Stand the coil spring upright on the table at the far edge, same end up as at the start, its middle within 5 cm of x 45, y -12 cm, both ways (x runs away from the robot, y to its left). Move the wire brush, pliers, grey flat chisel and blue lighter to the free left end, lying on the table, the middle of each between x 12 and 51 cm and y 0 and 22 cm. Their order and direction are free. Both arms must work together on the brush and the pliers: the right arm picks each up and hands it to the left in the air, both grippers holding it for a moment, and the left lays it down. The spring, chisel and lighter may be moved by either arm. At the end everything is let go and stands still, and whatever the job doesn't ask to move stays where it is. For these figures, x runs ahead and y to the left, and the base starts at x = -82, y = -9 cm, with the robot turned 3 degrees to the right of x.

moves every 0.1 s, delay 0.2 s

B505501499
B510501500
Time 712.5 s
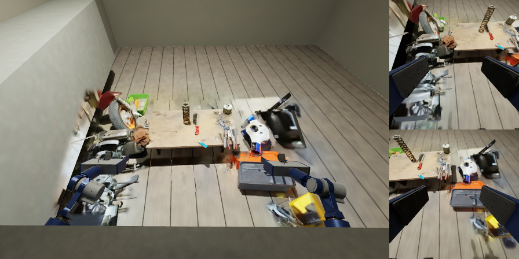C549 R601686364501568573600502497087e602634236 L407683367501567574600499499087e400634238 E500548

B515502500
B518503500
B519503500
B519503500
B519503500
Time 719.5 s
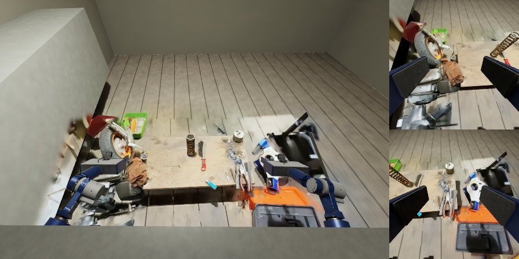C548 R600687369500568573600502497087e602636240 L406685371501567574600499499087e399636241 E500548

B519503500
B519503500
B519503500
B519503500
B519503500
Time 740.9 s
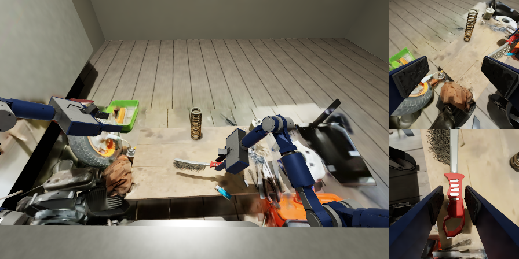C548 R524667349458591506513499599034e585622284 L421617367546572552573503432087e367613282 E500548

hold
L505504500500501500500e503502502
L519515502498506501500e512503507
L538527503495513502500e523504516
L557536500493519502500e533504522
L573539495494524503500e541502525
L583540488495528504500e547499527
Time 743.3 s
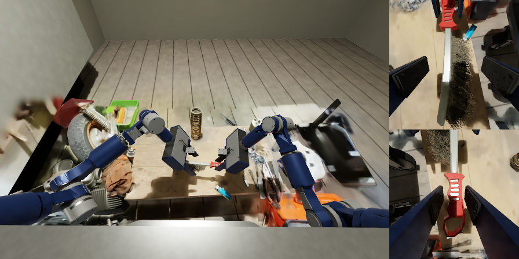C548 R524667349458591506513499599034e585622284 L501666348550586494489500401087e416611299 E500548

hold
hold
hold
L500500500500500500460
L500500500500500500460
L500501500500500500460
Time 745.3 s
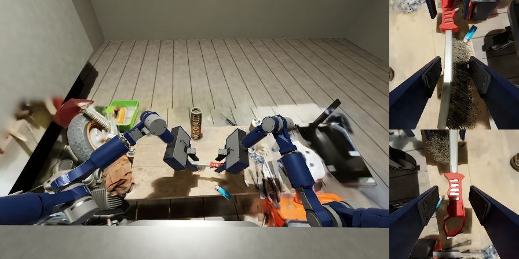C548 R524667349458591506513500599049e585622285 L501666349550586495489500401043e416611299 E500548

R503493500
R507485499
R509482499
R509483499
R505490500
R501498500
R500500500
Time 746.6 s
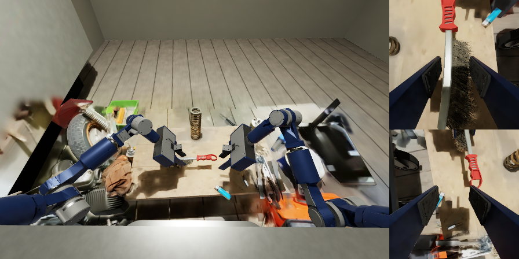C548 R527659348458591506513499599049e586620286 L468684369550586509520499402043e406614297 E500548

L467512513501493500490e488502496
L484506504500497501490
hold
hold
hold
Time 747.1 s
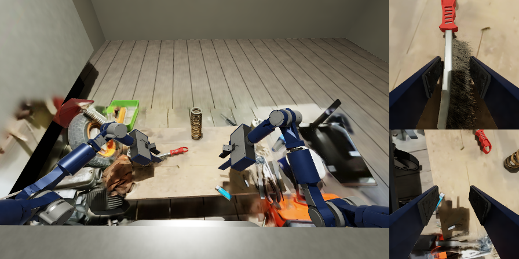C548 R527659348458591506513499599049e587620286 L453690374548587516531500405043e395616294 E500548

hold
L501505500
L501509500
L501508501
L500507501
L500504501500500499520
L501501500500500499520
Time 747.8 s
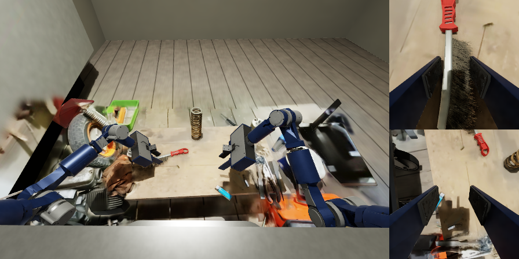C548 R527659348458591506513499599049e587620286 L453693374547587516531500405043e396616294 E500548

L500501500500500500513
hold
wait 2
L500489500
L500478500
L511474495500497500500
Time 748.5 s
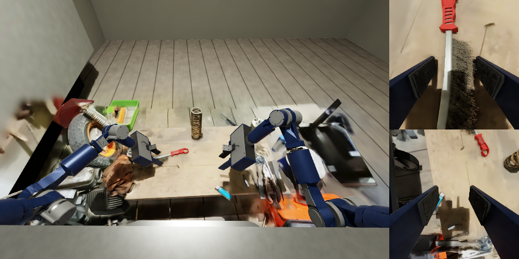C548 R527659348458591506513499599049e587620286 L454691374548586515531499405063e396616293 E500548

L523474489500493500500
L533475483500493500505
L537475481500493501505
L539475481500493500505
L539475481500493500500
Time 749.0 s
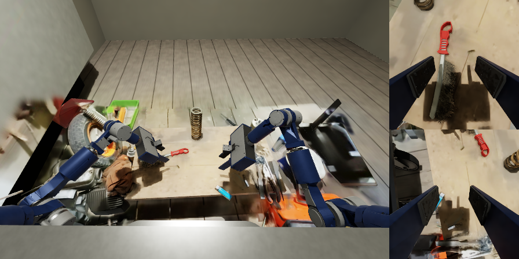C548 R527659348458591506513499599049e587620286 L466676369546586521542500409067e400620289 E500548

L539474481500493500505
L540474481501493500500
L540474481501493500505
L540474481500493500500
L540474482500493500505
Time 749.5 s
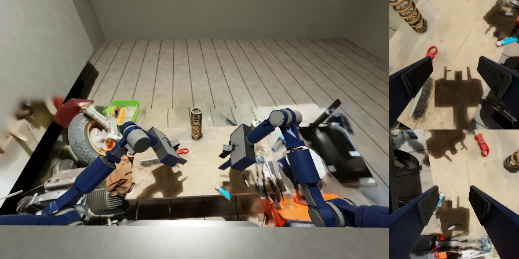C548 R527659348458591506513499599049e587620286 L487663359543586527554500416076e414622285 E500548

L540473482500493500500
L540473481500492500505
L540473482501492500500
L534476484501493500500
L529480486500493500500
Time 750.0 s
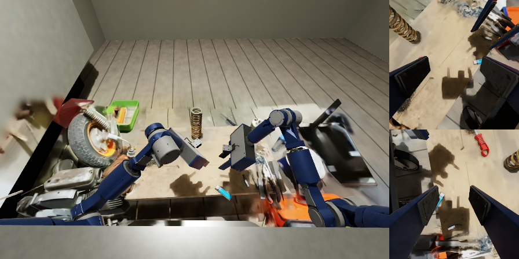C548 R527659348458591506513499599049e587620286 L508648349538586533566499425084e432620283 E500548

L516490493500496501500e524494492
L505497498e512498493
hold
hold
hold
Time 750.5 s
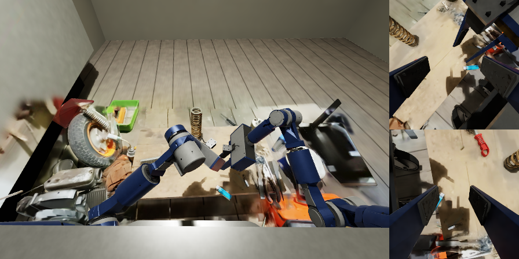C548 R527659348458591506513499599049e587620286 L516643345536586535571500429084e442617281 E500548

hold
R504503503499503499500e500501500
R516509511497512498500e498501499
R531517520494523496500e497502498
R546524525492533493500e496502498
R558530523490539491500e495503497
R567534516488543491500e495503497
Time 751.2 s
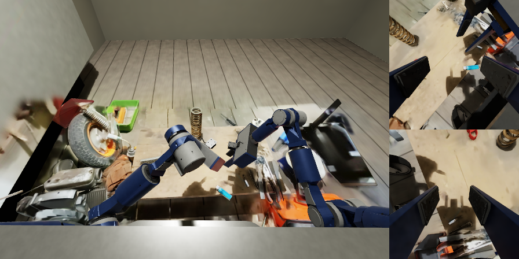C548 R540665356467594511544505590049e586621286 L516643345536586535571500429084e442617281 E500548

R571536507488544490500e495503496
R571535497489543490500e495504496
R565533489489539490500e496504496
R555528484490532491500e497502498
R541520484493524493500e497502497
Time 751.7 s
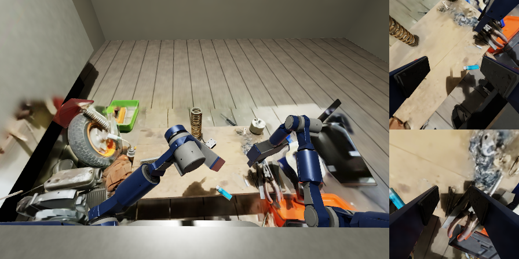C548 R573681359491599508593506535049e583622284 L516643345536586535571500429084e442617281 E500548

R524513489496514496500e498502497
R508505496499505498500e499501499
hold
hold
hold
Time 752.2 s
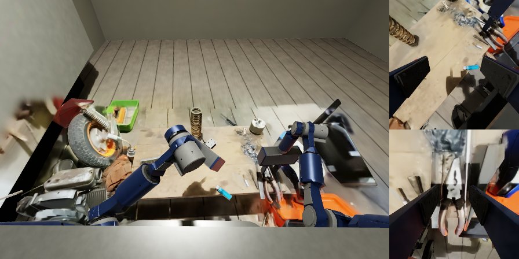C548 R588689354501600500600499505049e582623283 L516643345536586535571500429084e442617281 E500548

hold
R500502500
R500504500
R499505500
R499505500
R499504500500499501500
R500504499
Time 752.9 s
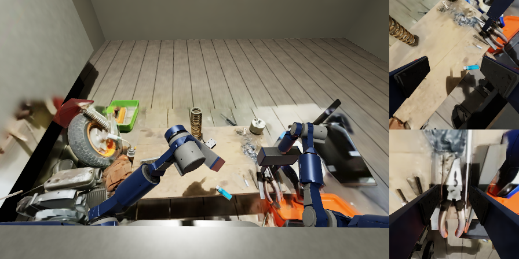C548 R588690354501600501600499505049e582623283 L516643345536586535571500429084e442617281 E500548

R499504500
R499504500
R500505500
R500504500
R499504500
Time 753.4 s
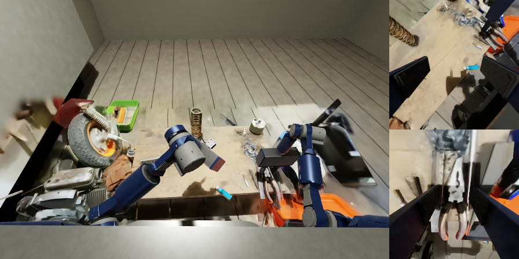C548 R587692354500600501600500506049e582623283 L516643345536586535571500429084e442617281 E500548

R499504500
R500504500
R501503500
R500503500
R500503500
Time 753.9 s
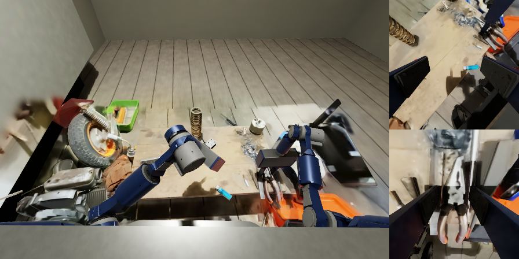C548 R587694354500600501600500506049e582623283 L516643345536586535571500429084e442617281 E500548

R500503499
R500503500
R500500500
R500500500
R500501499
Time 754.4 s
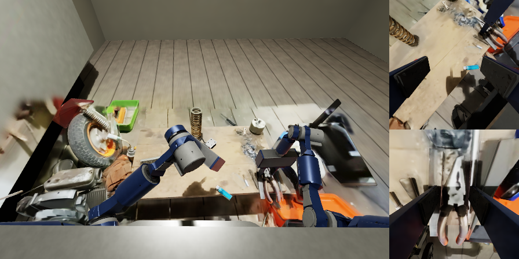C548 R587694354500600501600500506049e582623283 L516643345536586535571500429084e442617281 E500548

R500499500
hold
R500500500500500500460
R500501499500499499460
R500493499499499499461
R500485500499500500461
R487478503500508500461
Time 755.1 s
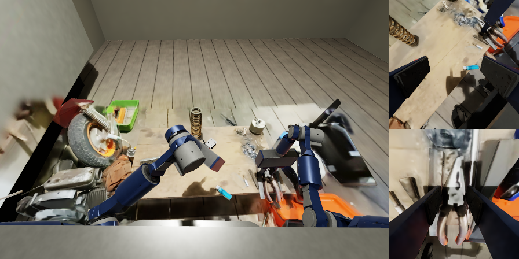C548 R588694353501600499600499506040e581623283 L516643345536586535571500429084e442617281 E500548

R474473507501516500490
R462472509500518501490
R457473510500518500490
R455473511500518500490
R455473511500518501490
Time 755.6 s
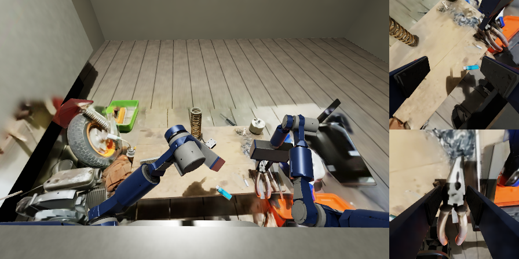C548 R574680356501600499598499480040e571617287 L516643345536586535571500429084e442617281 E500548

R455472511501518500490
R455472510501518500490
R455473510500518500490
R455473511500518500490
R461475510500517501490
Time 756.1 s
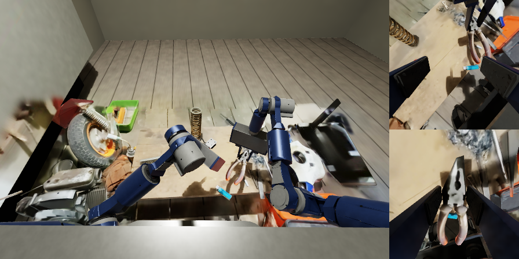C548 R551666362502600500584498446040e556605293 L516643345536586535571500429084e442617281 E500548

R466479508500517501490
R482489505500510500490
R495496501
hold
hold
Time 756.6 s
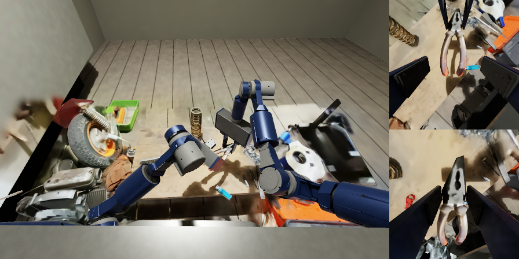C548 R537657365501600500570499429040e548594297 L516643345536586536571500429084e442616281 E500548

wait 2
L506508504e497499505
L517527514e489496516
L519542521e484492524
L510537518500499500500e486493519
L502517509e493497509
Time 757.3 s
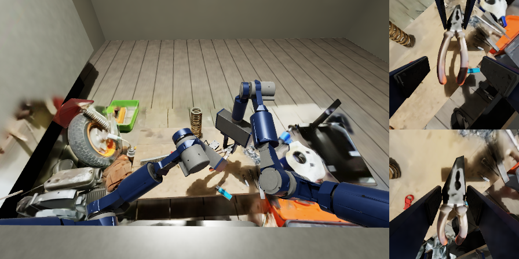C548 R538657365501600500570499429040e548594297 L520651348536587535571499429084e440615284 E500548

L500503502
hold
hold
hold
L500500500500500500460
